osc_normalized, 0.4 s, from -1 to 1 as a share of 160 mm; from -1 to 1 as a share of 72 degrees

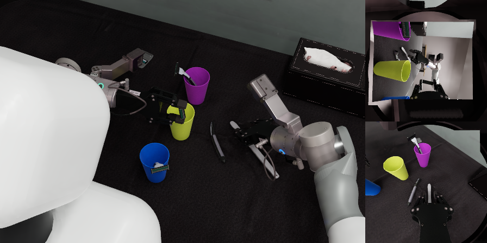R 539 -106 43, 43 64 -64, 83 -56 -1, 26. L 449 19 150, 16 -98 -9, 12 -7 99, 39. Camera -115 -229 938, 55 24 -80, 39 -92 0

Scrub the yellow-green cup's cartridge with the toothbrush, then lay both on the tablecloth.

[0.000, 0.000, 0.000, 0.000, 0.000, 0.000, 0.25, -0.004, 0.001, 0.004, 0.000, 0.000, 0.000, 1.00]
